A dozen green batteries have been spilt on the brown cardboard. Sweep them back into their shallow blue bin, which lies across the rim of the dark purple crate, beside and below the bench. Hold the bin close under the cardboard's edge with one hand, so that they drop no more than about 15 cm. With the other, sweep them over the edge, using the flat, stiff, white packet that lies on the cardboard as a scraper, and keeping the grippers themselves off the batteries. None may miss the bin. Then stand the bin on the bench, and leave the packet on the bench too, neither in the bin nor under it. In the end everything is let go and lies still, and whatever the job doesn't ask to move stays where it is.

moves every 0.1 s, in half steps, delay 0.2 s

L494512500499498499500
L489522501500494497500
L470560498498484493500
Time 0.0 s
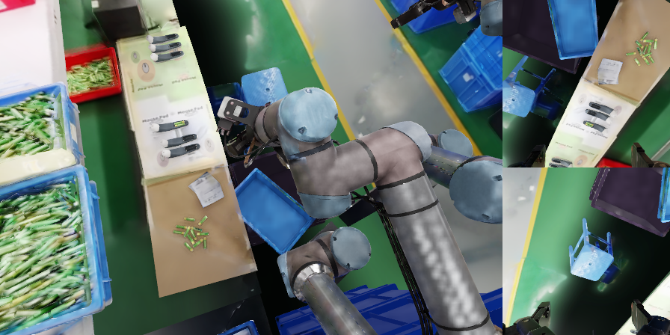C568 R611662436468588535424498435088 L498658336467587537425500434088

L453592499497476489500
L433634497496466483500
L418664496495458479500
L408688496493452478500
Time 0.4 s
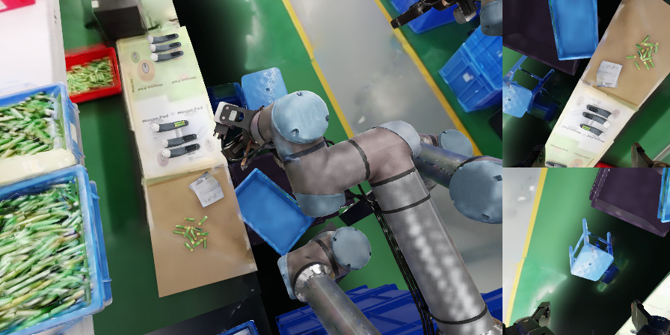C568 R611662436468588535424498435088 L494666336468588534430502429088

L401700495494448476500
L398708492493448475500
L396710493493446475500
L398712492493446475500
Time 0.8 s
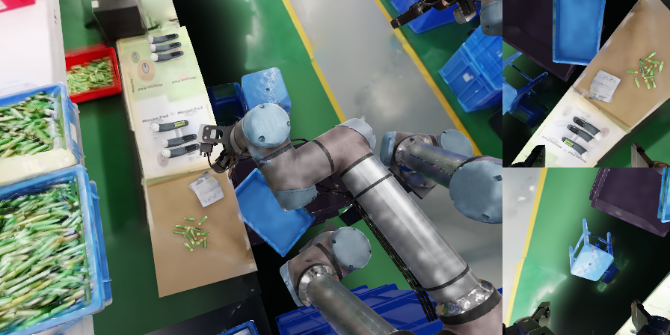C568 R611662436468588535424498435088 L483688336470592525446506416088

L398712492493446475500
L398712492493446475500
L398712492493446475500
L398714492493446475500
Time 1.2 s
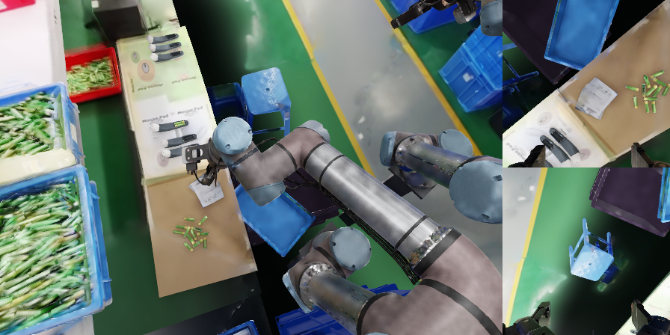C568 R611662436468588535424498435088 L472710336475595517464507407088

L396714493493446475500
L395712495493446475500
L395712495493446475500
L395712495493446475500
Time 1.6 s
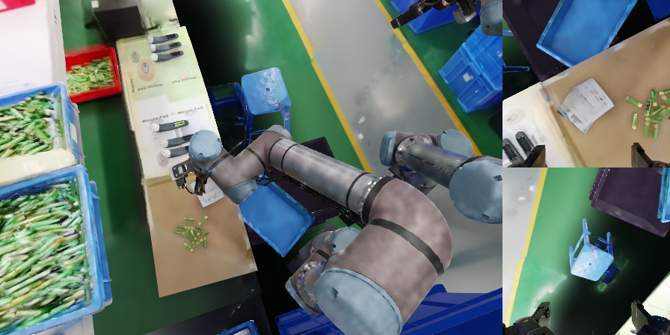C568 R611662436468588535424498435088 L459736335482598509486507401088

L396712493493446475500
L403698494493450478500
L410684495495452479500
L429646496496462483500
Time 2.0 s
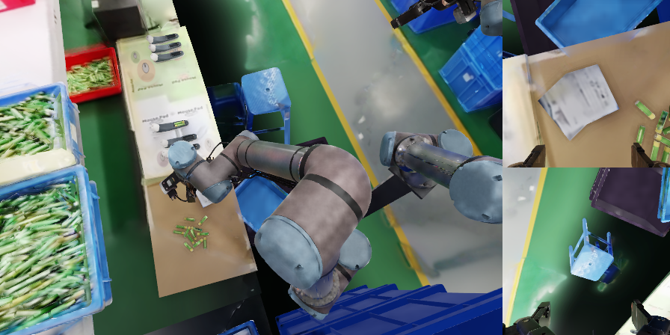C568 R611662436468588535424498435088 L445764334493600503512504401088

L446612498498472487500
L464574498498482493500
L480544498498490496500
L490524499500494497500
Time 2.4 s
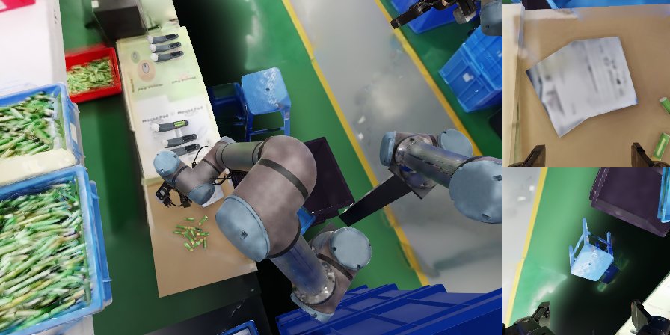C568 R611662436468588535424498435088 L437781334499600500527501404088

L494512500
L497506500
hold
hold
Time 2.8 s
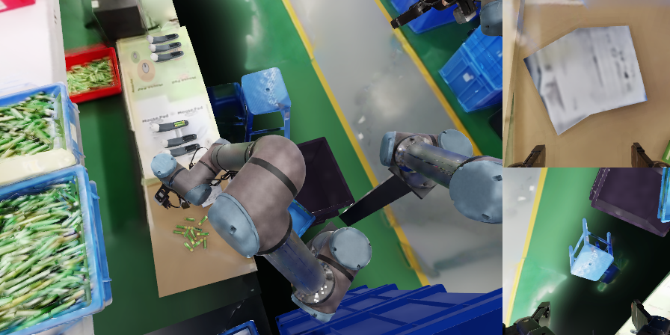C568 R611662436468588535424498435088 L436784334500600500529500404088

hold
hold
hold
L499504499499500501488
L496510496499500501488
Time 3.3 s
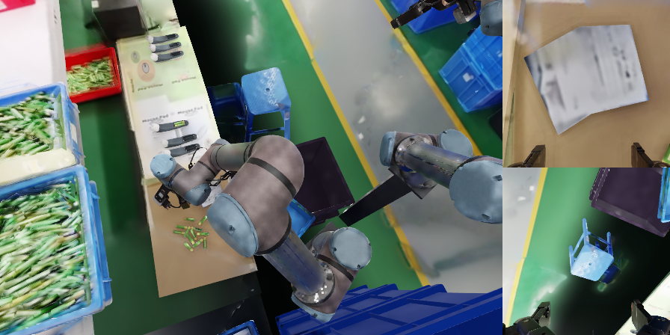C568 R611662436468588535424498435088 L436784334500600500530500405088

L493516493499500501473
L491522492499500501473
L491524492499500501467
L493524493500500500473
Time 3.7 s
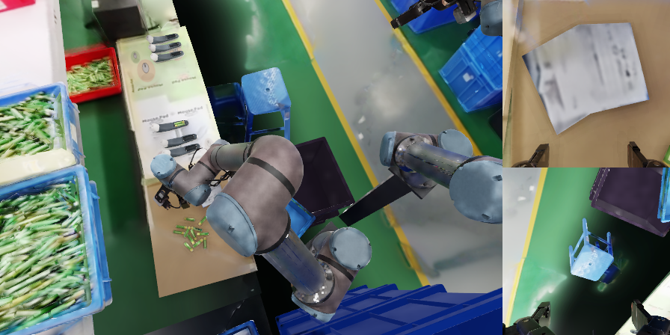C568 R611662436468588535424498435088 L435785334500600500530500405078

L507516498500500500480
L519510503500500500488
L542504510500500500494
L560502516
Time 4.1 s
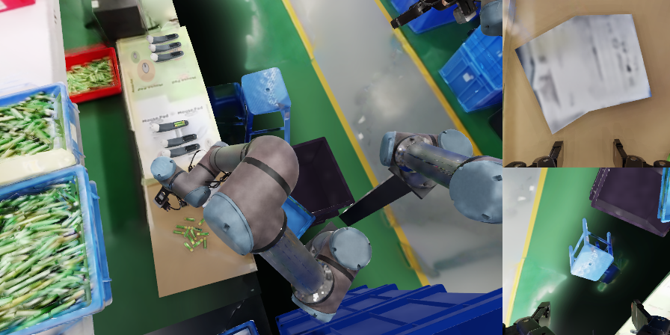C568 R611662436468588535424498435088 L435788333500600500530500405051

L572498521
L581496524
L585498525
L587498526
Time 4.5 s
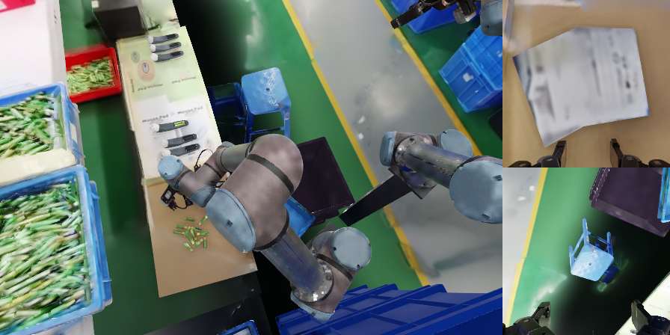C568 R611662436468588535424498435088 L441788334500600499530499405048

L587498526
L587496526
L581496524
L574496523
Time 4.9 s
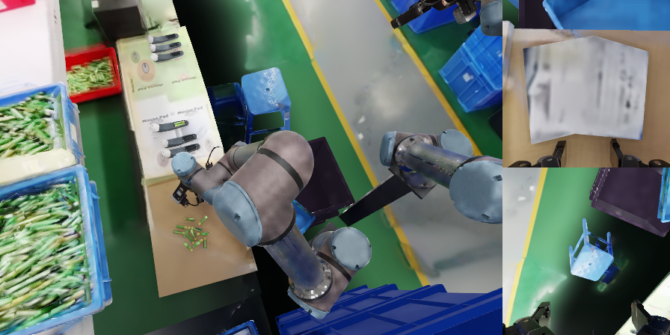C568 R611662436468588535424498435088 L453788337500600499530499405048

L558496516
L542498513
L523482507
L510466504
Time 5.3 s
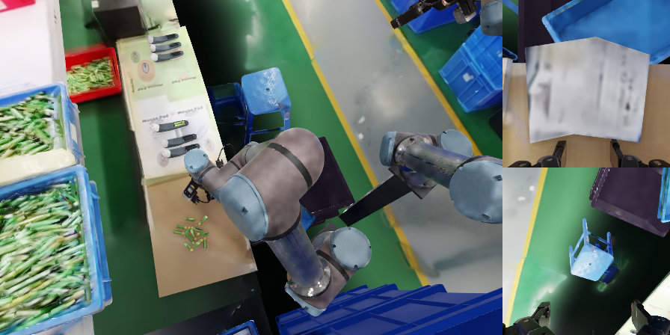C568 R611662436468588535424498435088 L461788340500600499530499405048

L507440504493506505500
L510422504488510508500
L538426515464528519500
L564438525444546530500
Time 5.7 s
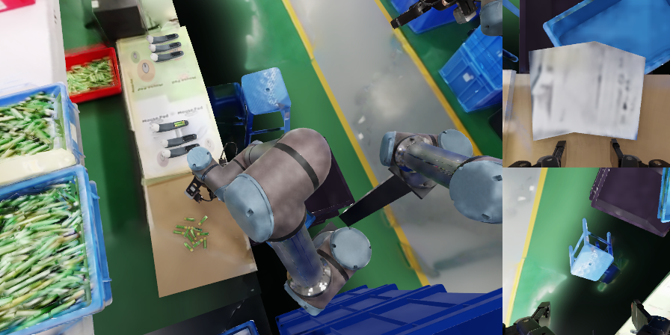C568 R611662436468588535424498435088 L462784340499600498529498404048

L588452533426560538500
L603460538415570545500
L609464540408574549500
L609466543407578551500
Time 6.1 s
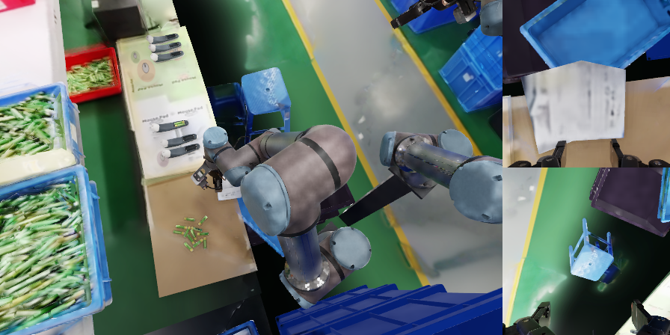C568 R611662436468588535424498435088 L469778343488597479515481403048

L602476542405578552500
L596486540405580552500
L584502538404580551500
L576514538404580551500
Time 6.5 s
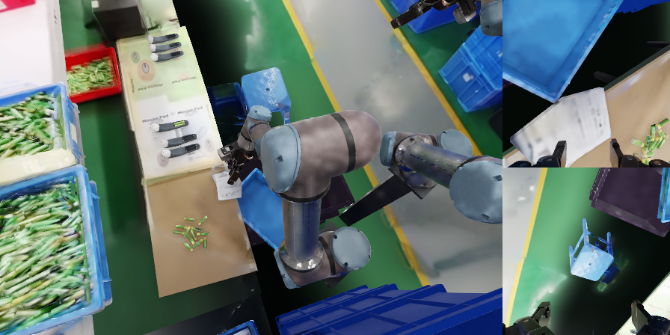C568 R611662436468588535424498435088 L484774348456574450492441420048

L564530533405580550500
L557544529405580550500
L547554526408576549496
L537560522411574546500
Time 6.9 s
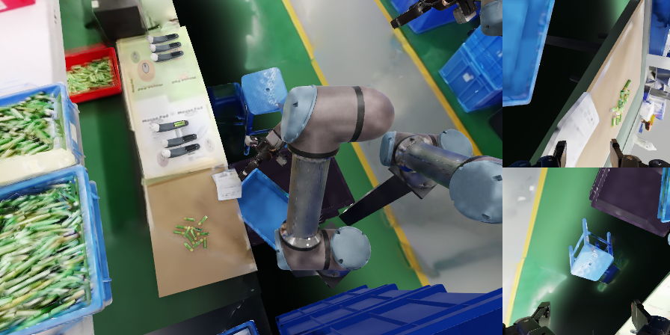C568 R611662436468588535424498435088 L492777351426540446486412454048

L516556515426562538500
L499552507441550530490
L493536505461532519500
L493524502477520511500
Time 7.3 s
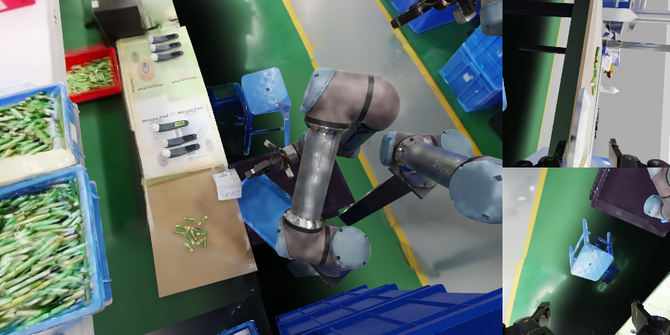C568 R611662436468588535424498435088 L496783353409511460494401487045

L496512502488510505500
L499506501495506503504
L499502501496502502506
L499502501499502501506
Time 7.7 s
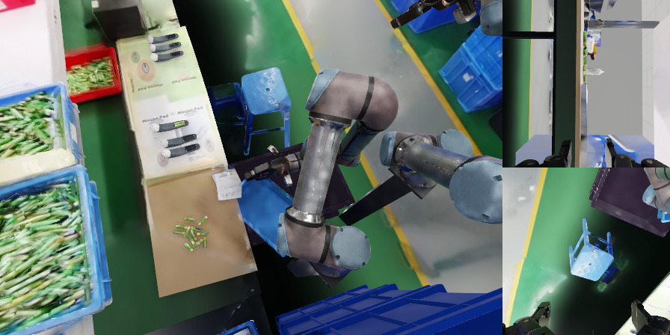C568 R611662436468588535424498435088 L495787353405500469500400500038

L499500501500500500506
hold
hold
hold
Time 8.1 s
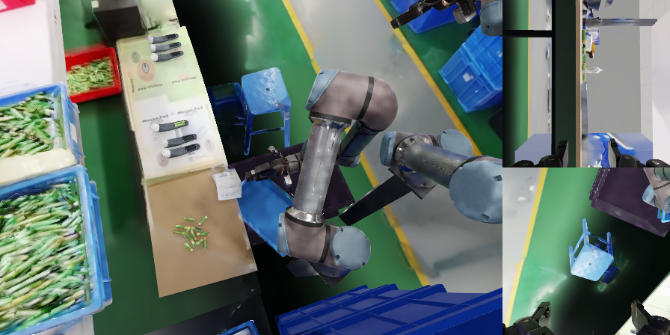C568 R611662436468588535424498435088 L495787354405499470501400501045

L494500498
L487500494
L469500483500500500491
L453500474500500500492
L444498469500500500486
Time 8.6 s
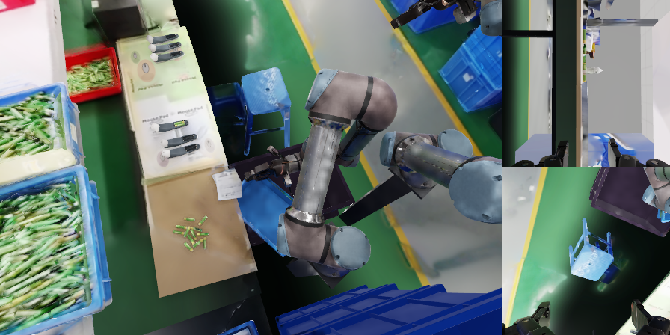C568 R611662436468588535424498435088 L494787353405500469500400500045

L440498468500500500486
R499502499 L453498474500500500485
L466498484500500500489
R474550469496498496500 L480498490500500500466
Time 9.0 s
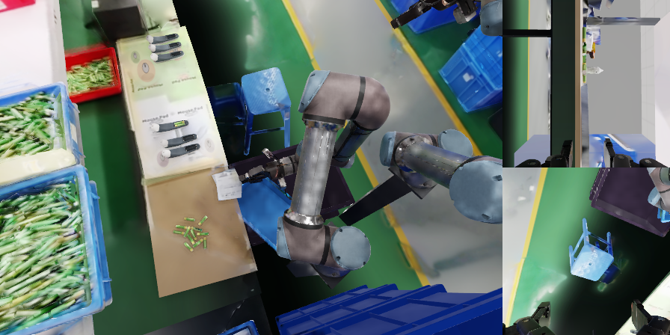C568 R611662436468588535424498435088 L487787350405500469500400500034

R451598441491496492500 L490498494500500500469
R430642413489496488500 L494498498500500500473
R416670396486494485500 L499498499500500500475
R410684385485494484500 L499498499500500500484
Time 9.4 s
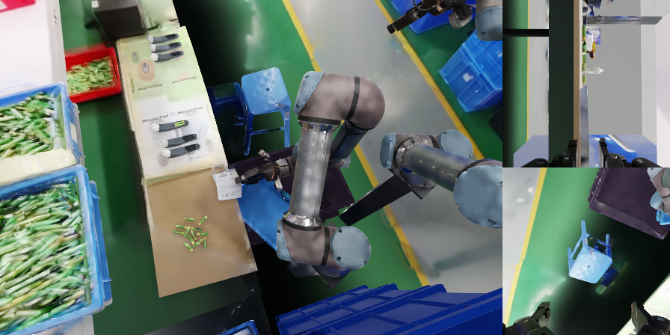C568 R608667433468589534425498434088 L485787349405500469500400500020

R406690379485494484500 L500496500500500500490
R403694377485494484500 L499466499500500500490
R403696377485494484500 L496438499500500500490
R405696375486494482500 L479414484505500486490
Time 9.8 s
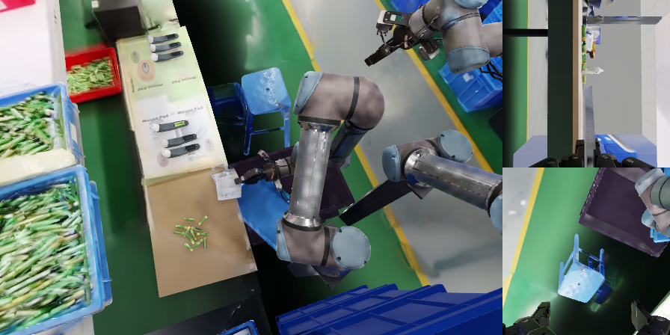C568 R595691418474593526427499432088 L485786348405500469500400500010

R405696375485494481500 L461400471508500470490
R403698374485494481500 L444406455514500451490
R428650404488494487500 L446422455515500450490
R429650402488494487500 L437428447519500439490
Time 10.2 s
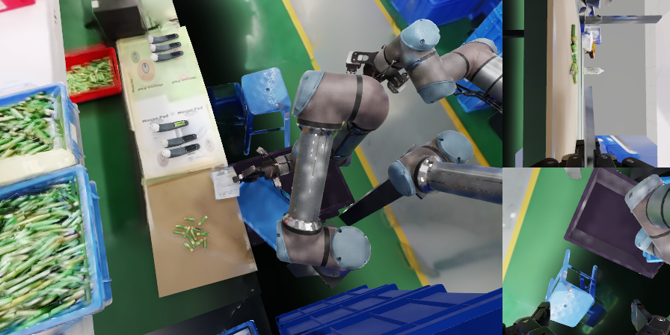C568 R585712405479596521428499430088 L483777347405505469495400499010

R452606431492496491500 L446442455518502449490
R443622423491496489500 L436440446522502439490
R457590443494498492500 L448450456517502451490
R445614430491496489500 L433442446520502438490
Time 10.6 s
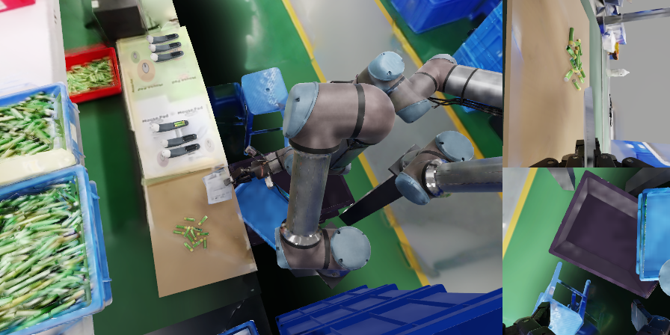C568 R576730394484598515430500429088 L475769341409529469472404492010

R436634416489496488500 L412442433524504428490
R422660401488494487500 L390444419528504418490
R413678388486494485500 L368452407532504413490
R408690381485494484500 L350460401533504412490
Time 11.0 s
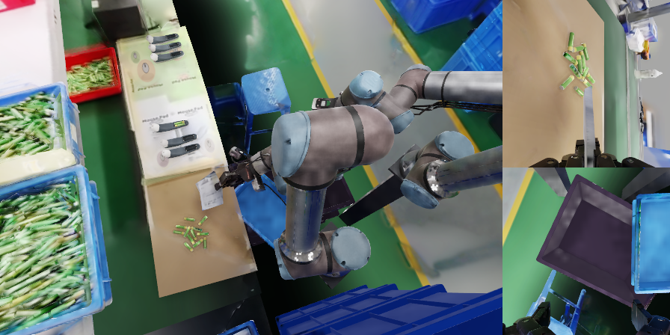C568 R568745384489599511431500428088 L466762332424558472444419483010

R407694382485494484500 L338466396535504413490
R408698384486494485500 L331470392535504413490
R414702392488496487500 L328474387533504414490
R420704400491496489500 L327476384533502414490
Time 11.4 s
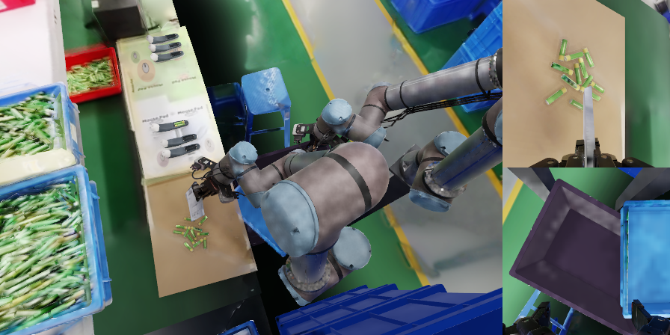C568 R558765372494600505433500426088 L451759322448583480421444475010

R431708412493498493500 L346492387530502425490
R437710420496498496500 L363504392527500433490
R448700432 L397516411521500449490
R454688440 L425522428515500462490
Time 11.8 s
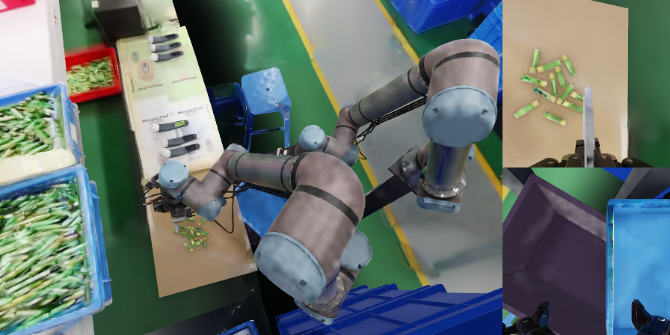C568 R547792359499600501434500425088 L428757307483598493406482471010

R465652455 L453520453510500477490
R474620466 L473516473505500486490
R485578478 L485510487504500493490
R491548486 L494506495
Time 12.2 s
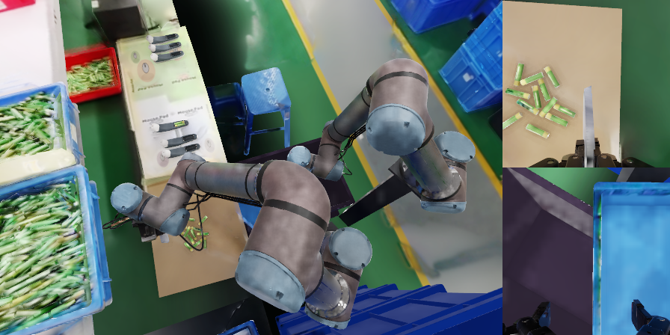C568 R543811353500600500434500425088 L420759299497600499405497470010

R495526493 L497504497
R497512497 L497504500
R499506499
R497504500
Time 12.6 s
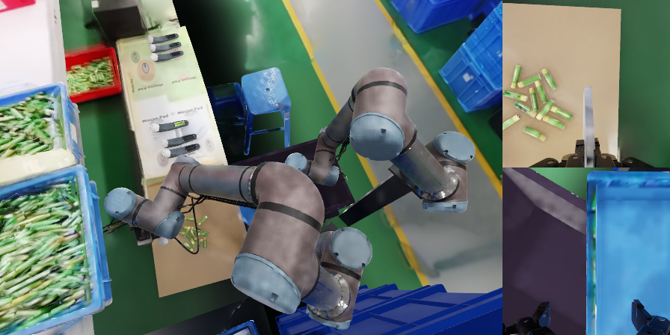C568 R541818351500600500434500425088 L419759298499600500405499470010

hold
hold
hold
hold
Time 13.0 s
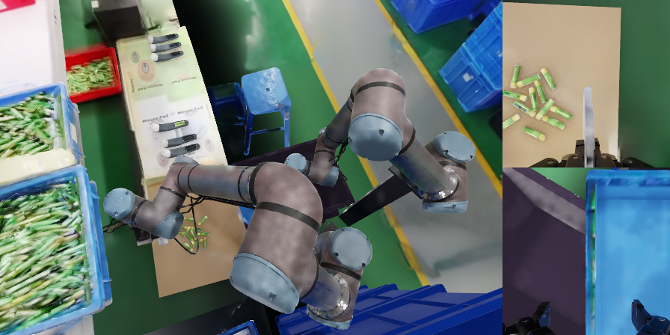C568 R541819351500600500434500425088 L418760298500600500405500470010

hold
R501506499
R501514499
R500534497
R498554496
R498574493500500500492
R498588493500502500492
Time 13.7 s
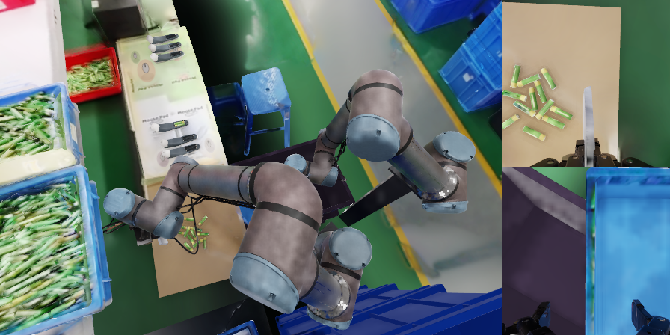C568 R541822351500600500434500425088 L419760298500600500405500470010

R498580493500502500477
R500566494500502500478
R500546497500500500464
R500528497500500500465
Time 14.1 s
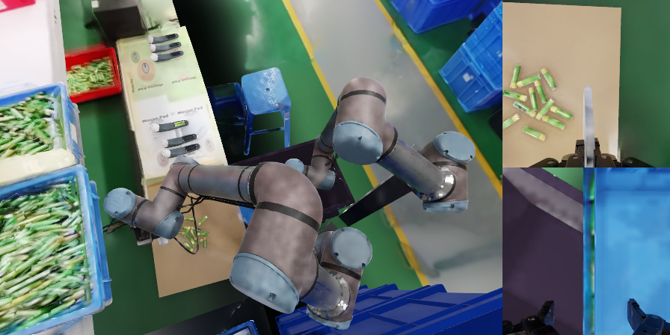C568 R541830350500600500434500425080 L419760298500600500405500470010

R500514500500500500460
R500506500500500500460
R500502500500500500460
R500500500500500500460
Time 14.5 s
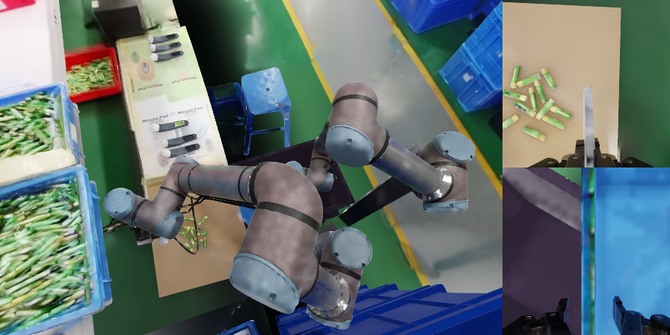C568 R541834350500600500434500425048 L419760298500600500405500470010

R500500500500500500469
R500500500500500500475 L499500501
R500496500500500500487 L499504501
R500494500500500500488 L496506502
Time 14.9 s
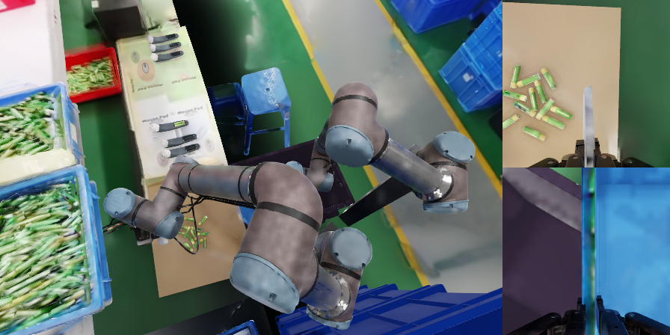C568 R540835350500600500434500425013 L419760298500600500405500470010

R500470500497500503488 L496518502
R500446500493500505490 L496528502
R498428490492506506490 L499536501
R498420482492512506490 L499540501
R494420465495524506490 L503536500
